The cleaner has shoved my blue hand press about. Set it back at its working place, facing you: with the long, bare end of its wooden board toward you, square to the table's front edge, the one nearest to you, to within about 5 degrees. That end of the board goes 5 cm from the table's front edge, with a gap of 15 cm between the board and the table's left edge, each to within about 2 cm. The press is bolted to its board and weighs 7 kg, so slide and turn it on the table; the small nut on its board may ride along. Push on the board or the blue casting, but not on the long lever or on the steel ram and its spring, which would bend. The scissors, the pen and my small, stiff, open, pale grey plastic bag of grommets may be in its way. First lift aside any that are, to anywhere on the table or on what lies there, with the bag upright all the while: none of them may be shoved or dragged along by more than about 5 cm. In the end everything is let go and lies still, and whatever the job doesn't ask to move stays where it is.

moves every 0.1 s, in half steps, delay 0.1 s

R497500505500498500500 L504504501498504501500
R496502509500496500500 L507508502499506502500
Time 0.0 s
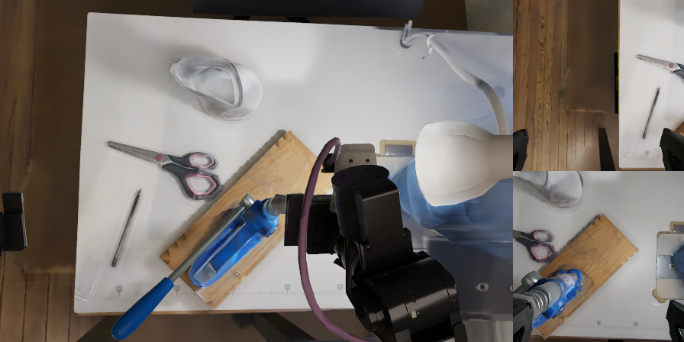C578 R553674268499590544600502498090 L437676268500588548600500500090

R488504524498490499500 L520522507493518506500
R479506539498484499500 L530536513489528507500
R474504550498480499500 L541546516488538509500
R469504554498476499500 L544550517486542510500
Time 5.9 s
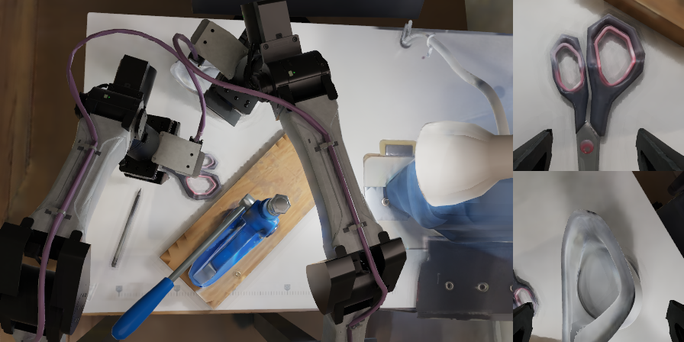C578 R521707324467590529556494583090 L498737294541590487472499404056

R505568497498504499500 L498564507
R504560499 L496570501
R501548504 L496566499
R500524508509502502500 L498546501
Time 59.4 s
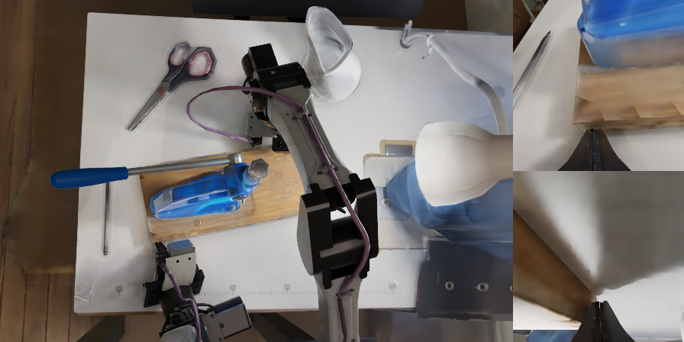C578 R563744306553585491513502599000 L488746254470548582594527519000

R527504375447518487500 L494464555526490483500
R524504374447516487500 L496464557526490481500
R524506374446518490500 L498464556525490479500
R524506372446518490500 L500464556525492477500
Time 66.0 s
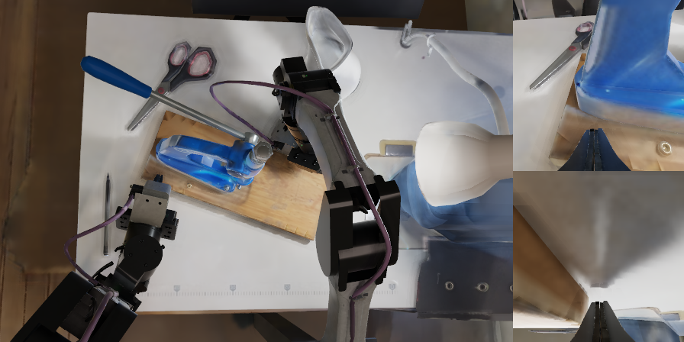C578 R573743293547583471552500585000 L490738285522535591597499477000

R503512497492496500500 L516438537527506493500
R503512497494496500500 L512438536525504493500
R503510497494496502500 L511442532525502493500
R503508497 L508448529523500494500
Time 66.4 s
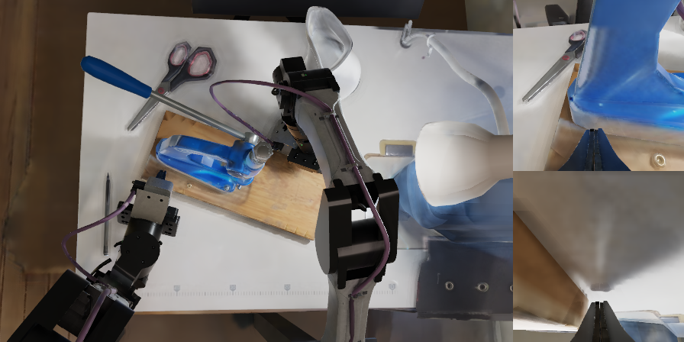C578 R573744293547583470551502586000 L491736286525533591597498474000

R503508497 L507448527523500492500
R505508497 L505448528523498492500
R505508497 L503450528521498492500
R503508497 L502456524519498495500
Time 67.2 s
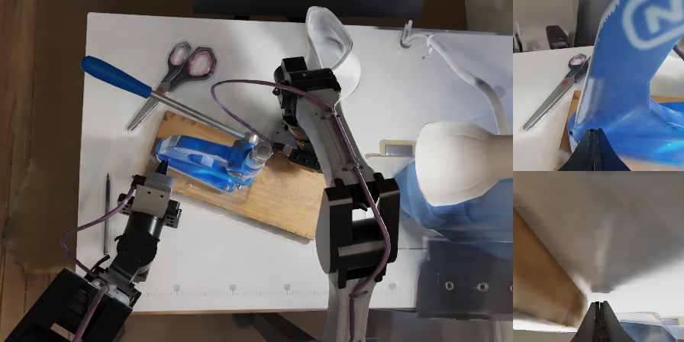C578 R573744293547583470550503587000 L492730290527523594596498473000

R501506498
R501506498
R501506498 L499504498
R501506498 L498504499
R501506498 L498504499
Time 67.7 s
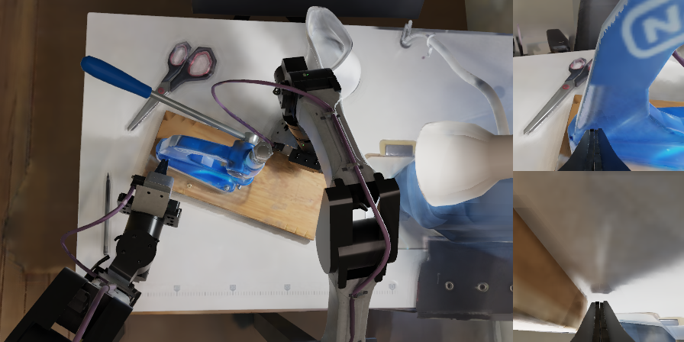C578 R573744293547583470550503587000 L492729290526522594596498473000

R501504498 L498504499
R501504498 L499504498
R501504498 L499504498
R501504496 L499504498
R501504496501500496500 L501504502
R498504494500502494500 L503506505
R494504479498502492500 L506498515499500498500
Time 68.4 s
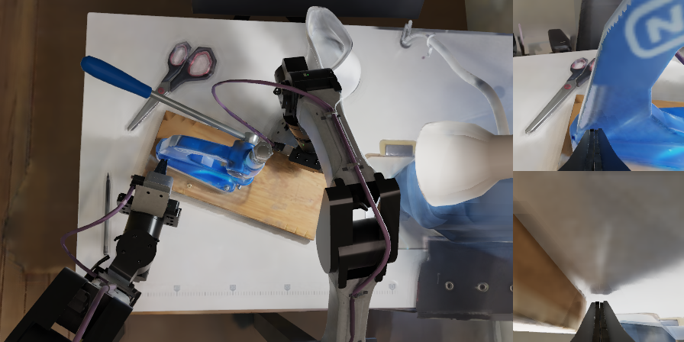C578 R573745293547583470550503587000 L492729290526522594597498474000

R493506465493504489500 L511490524503500497500
R488508439481506493500 L508474529509498494500
R479508421469506494500 L504466532512498491500
R474508401458506497500 L499458533514496490500
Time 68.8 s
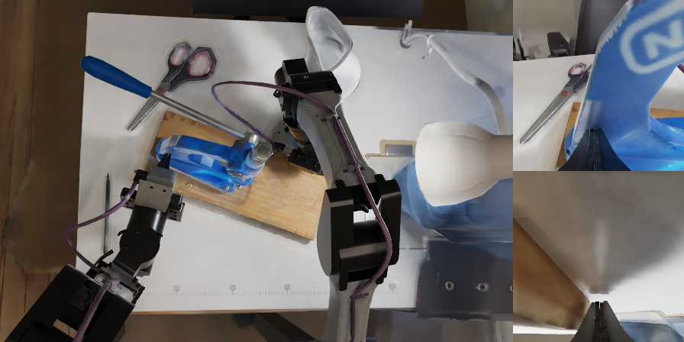C578 R573744292547583470554500584000 L493728292526521594597498474000

R469508384447506502500 L498446540517494487500
R469508382445506504500 L499444544518496483500
R468506378444506507500 L498440548518498481500
R467506376442508509500 L499440552517502477500
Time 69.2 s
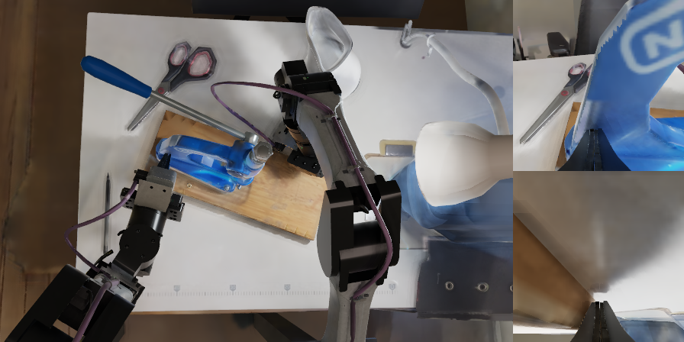C578 R573744291546583470556499583000 L493728292526521594596498474000

R464504373443510511500 L500440554516504473500
R464504371441510513500 L498440554515504471500
R461502370440512516500 L500440556515504471500
R461502368438512516500 L500440556516504473500
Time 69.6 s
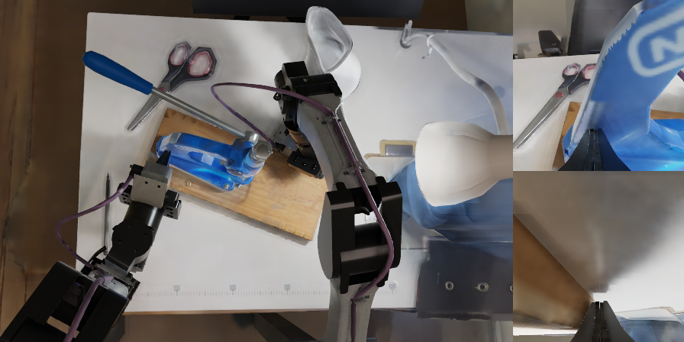C578 R573744291546584470558497581000 L493728294532521593595491469000

R458500366439512518500 L500440556516502473500
R458500366439512520500 L500440556516502473500
R500500500500500500500 L500500500500500500500
L500500500500500500500
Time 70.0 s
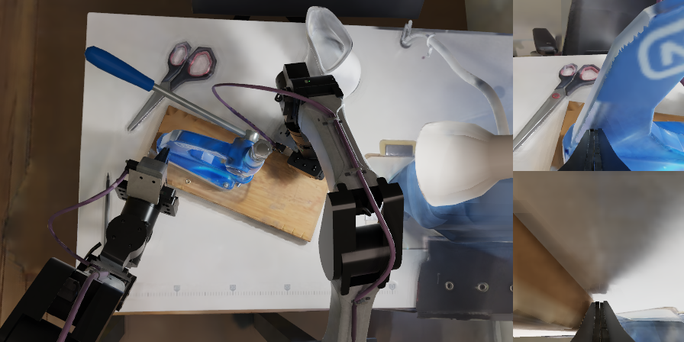C578 R573744290545584470559497580000 L493728295535520592594487467000

R497500497 L499500490
R496502493 L496500493
R496502493 L498500492
R496502493 L500498492
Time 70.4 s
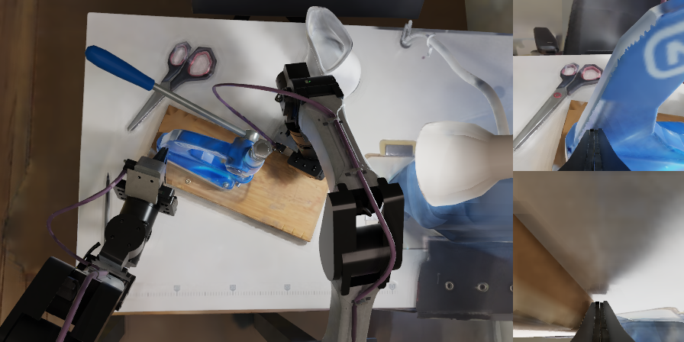C578 R573744290545584470560497580000 L492728295534520592594487469000

R496502493 L502498491
R496502493 L502498491
R496502493 L502498493
R496502493 L503496495
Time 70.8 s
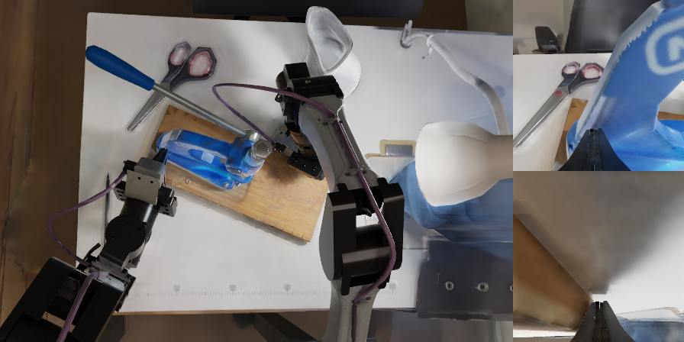C578 R573744290545584470560497580000 L492729295533521592594487469000

R496502493 L501492498
R496502493 L502494499
R496502493 L500494500
R496502493 L500494500
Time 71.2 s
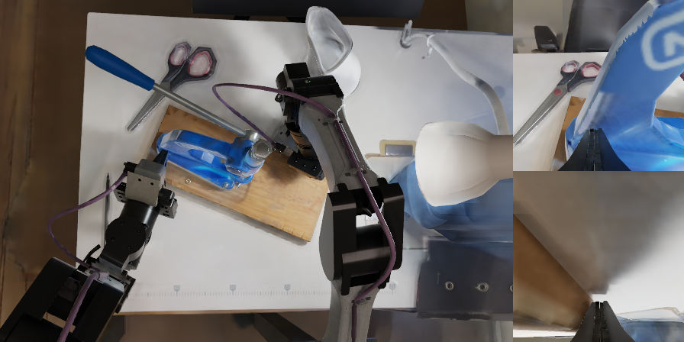C578 R573744290545584470560497580000 L492729294534521592594487469000

R496502493 L500496500
R496502493 L500496500
R496502493
R496502493 L500498500501494504500
R496502493 L499498498502490508500
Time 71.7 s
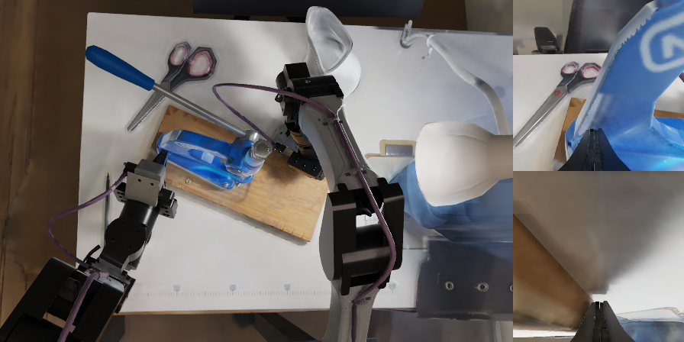C578 R573744290545584470560497580000 L492729294533521592594487469000

R496502493 L499498498504478515500
R496502493 L496498499504468524500
R496502493 L490500503505462528500
R496502493 L484498510508456529500
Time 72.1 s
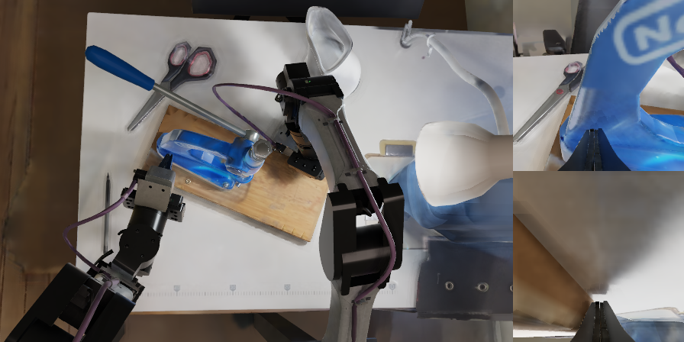C578 R573744290545584470560497580000 L494728292526521594597495475000

R496502493 L478498512512452530500
R496502493 L476504511510452530500
R496502493 L475516507508458529500
R496502493 L475514507507462525500
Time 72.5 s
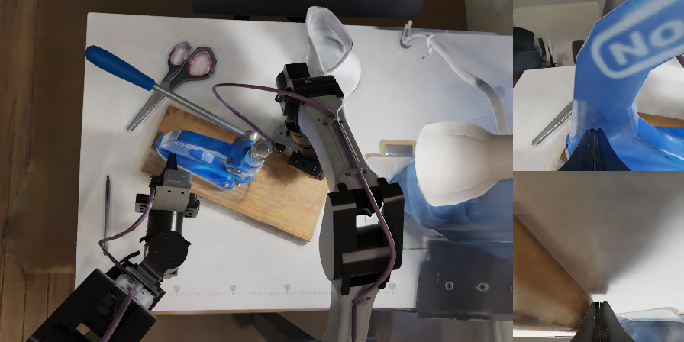C578 R573744290545584470560497580000 L495726292509516598599507490000

R496502493 L479510506505472517500
R496502493 L485506504503482510500
R496502493 L488504503501488504500
R496502493 L493508504499492504500
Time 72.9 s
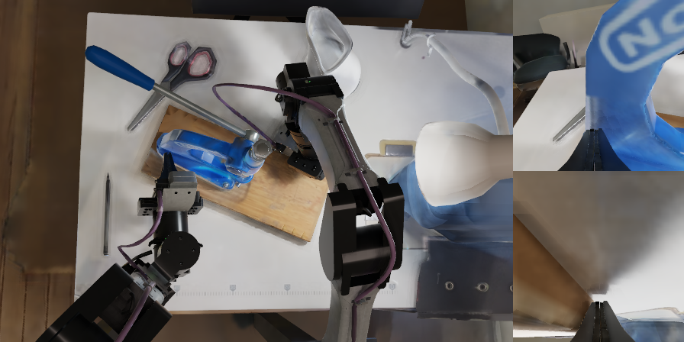C578 R573744290545584470560497580000 L493726292494513599599516504000

R496502493 L497510505
R496502493 L499510504
R496502493 L501510504
R496502493 L500510500
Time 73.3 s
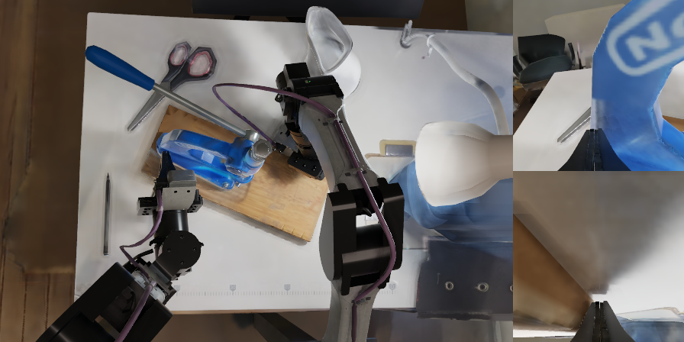C578 R573744290545584470560497580000 L492726292492512599598517506000

R496502493 L500508500
R496502493 L500506500
R496502493 L500506500
R496502493
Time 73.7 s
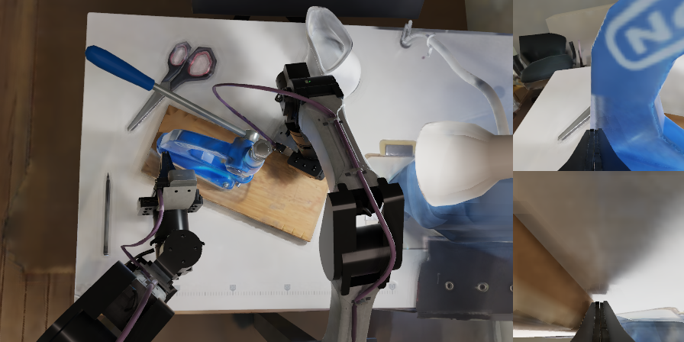C578 R573744290545584470560497580000 L492727292491513599598518507000

R496502493
R496502493
R496502493
R496502493
R496502493 L502498501
R496502493496496499500 L503500503
R493504481488496501500 L508494508503502497500
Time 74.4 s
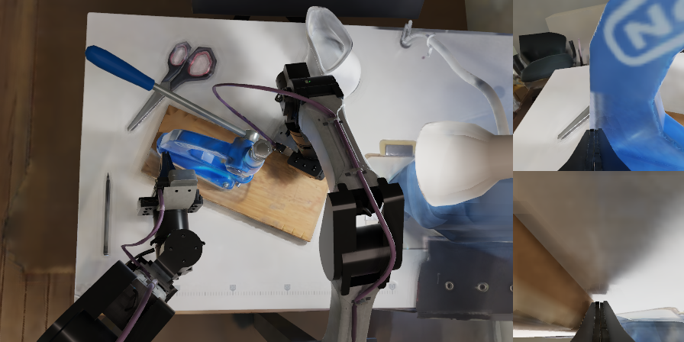C578 R573744290545584470560497580000 L492727292491513599598518507000

R490504472482494501500 L514490513503504495500
R484506448470494504500 L519480516506506492500
R477506428458494507500 L524472519510510489500
R469504405447496512500 L524468519511512487500
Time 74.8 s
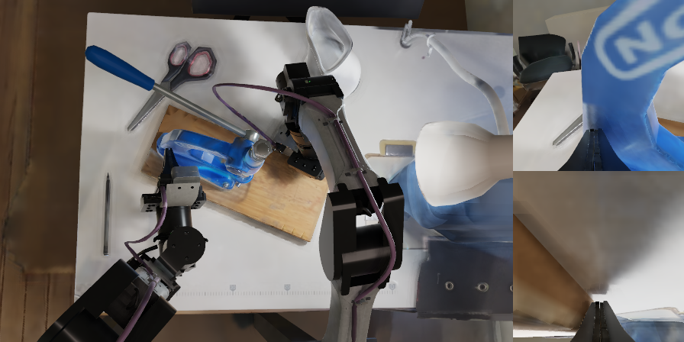C578 R573744290545584470560497580000 L493726294491512599598517507000

R463502384437498513500 L533456524514514484500
R461500378436502515500 L534454528514518482500
R458498374435504519500 L537450531515520479500
R457498371435506521500 L538448535515524477500
R455496369436508523500 L539446539514526476500
R454494365434512526500 L540444541514530474500
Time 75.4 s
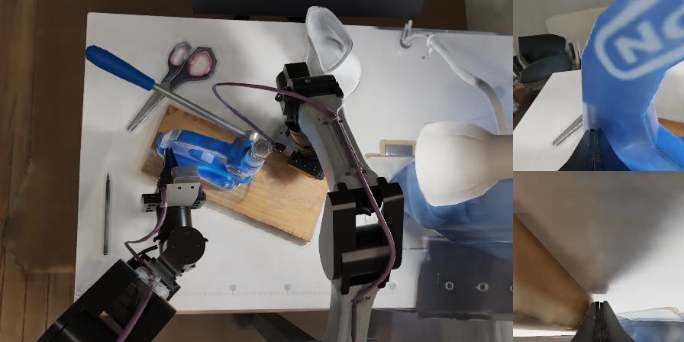C578 R573744290545584469560497580000 L493726294491512599598517507000

R451494364435514528500 L540444543514530474500
R451492362435514528500 L542442543514532474500
R449488361437514527500 L542442541514532474500
R500500500500500500500 L500500500500500500500
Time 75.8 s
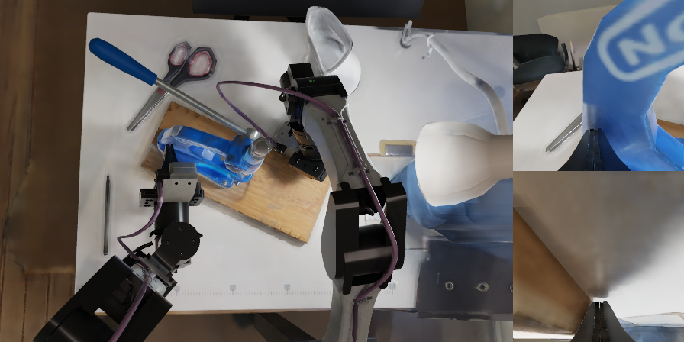C578 R573745289541585467562500579000 L494726296495513599599514503000

R500500500 L500500500
L497504490
R496502493 L496502493
R498498494497498495500 L496502493
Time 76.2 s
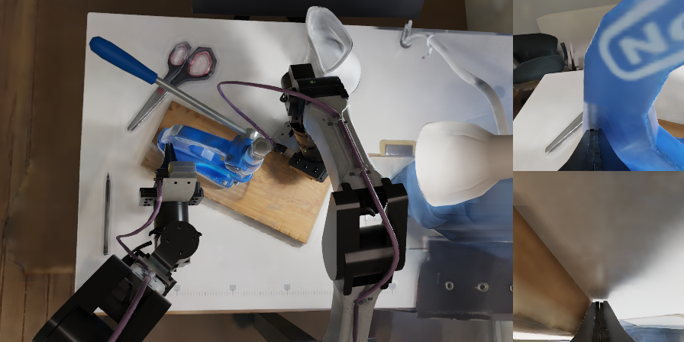C578 R573745289540586467562501578000 L494727296496513599599514502000

R501496496499494488500 L497500495
R501494496499492482500 L495500495
R503492497500490477500 L495500495501500498500
R494496477492494484500 L494502493502500491500
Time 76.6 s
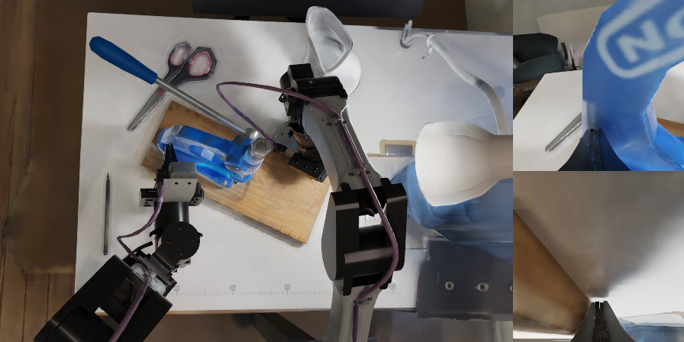C578 R573745289543585468561499579000 L494727296496513599599514503000

R486500456481496491500 L492502492500498485500
R474502426467502500500 L492502492501498481500
R465504400452504507500 L492498494502498477500
R460500387445504510500 L492496494502498475500
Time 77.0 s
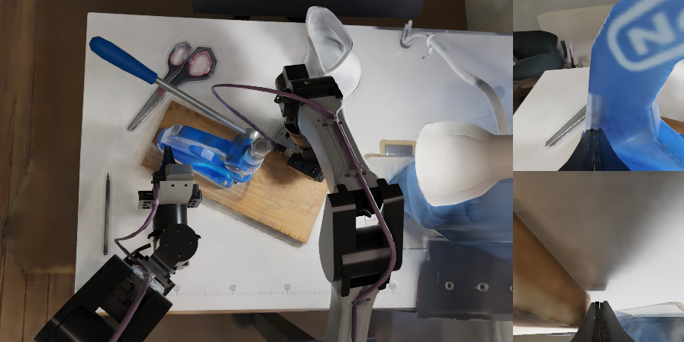C578 R573744289546583469562495578000 L493727295496513599599510503000

R454498374438504514500 L493496496502498475500
R454498372438504514500 L493496496501498473500
R453498370438504514500 L493494496503500472500
R453496368438504514500 L493494496502500470500
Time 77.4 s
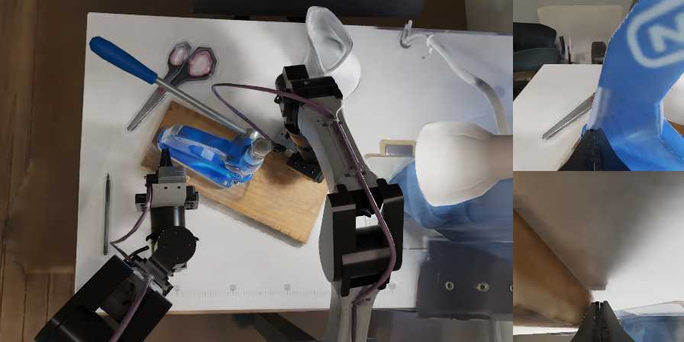C578 R573744289545583468563495578000 L492728294495514599600501505000

R452496366438506514500 L495492497502500470500
R451496364436508515500 L495492497502500470500
R451496364436508515500 L495490497502500470500
R451494362436508517500 L493490498502500470500
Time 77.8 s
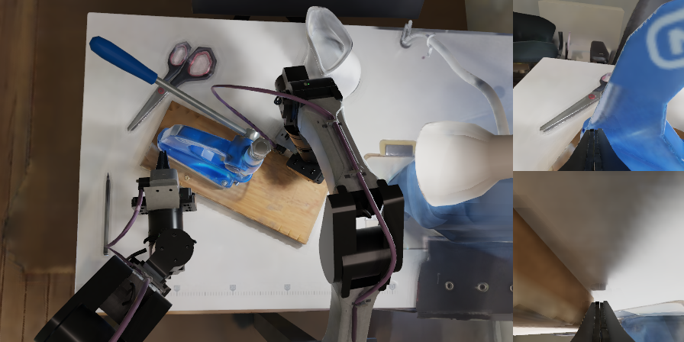C578 R573744288545583469563495577000 L491729293495514599599491506000

R451494362436508517500 L496488499502500477500
R451496362436508517500 L496486501504502482500
R451494364434508517500 L494486502504500482500
R449494362434510517500 L494486502505500478500
